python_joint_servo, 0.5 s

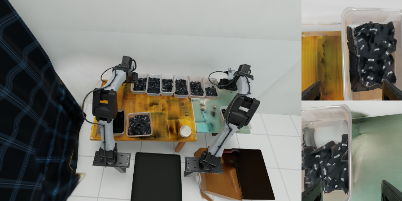R joints -23 125 107 -48 -14 -17, 496 -427 110, 46 8 -88, -2 -99 -10, 63. L joints -7 117 96 -41 1 -8, 501 203 123, 47 -7 -88, 0 -100 8, 64. Camera -163 42 969, 52 2 -86, 6 -100 1
right.servo_j([-0.396, 2.180, 1.874, -0.839, -0.251, -0.294])
right.gripper.move(0.063)
left.servo_j([-0.115, 2.037, 1.684, -0.719, 0.015, -0.142])
left.gripper.move(0.064)

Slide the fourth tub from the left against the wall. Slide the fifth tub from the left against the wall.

right.servo_j([-0.443, 1.981, 1.756, -0.911, -0.204, -0.392])
right.gripper.move(0.090)
left.servo_j([-0.110, 1.822, 1.559, -0.825, -0.047, -0.091])
left.gripper.move(0.090)
